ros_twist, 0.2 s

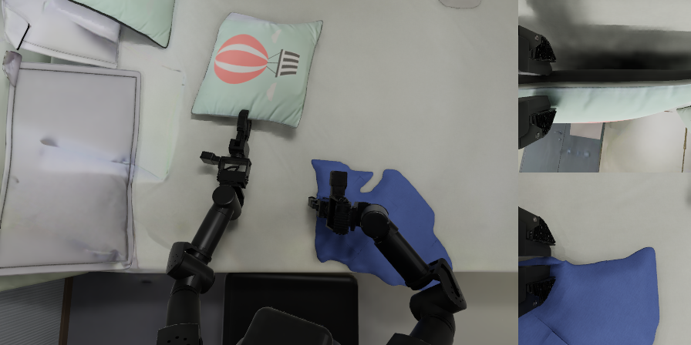R 412 -96 27, 27 21 -94, -3 -97 -22, 10. L 710 162 71, 96 -13 -23, 24 8 97, 23. Camera 304 1 1337, 16 9 -98, 2 -100 -8

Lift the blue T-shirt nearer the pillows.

right_twist: {linear: {x: 0.000, y: 0.004, z: -0.004}, angular: {x: 0.00, y: 0.00, z: 0.00}}
right_gripper: {position: 0.000}
left_twist: {linear: {x: 0.004, y: 0.002, z: -0.003}, angular: {x: 0.00, y: 0.02, z: 0.00}}
left_gripper: {position: 0.000}
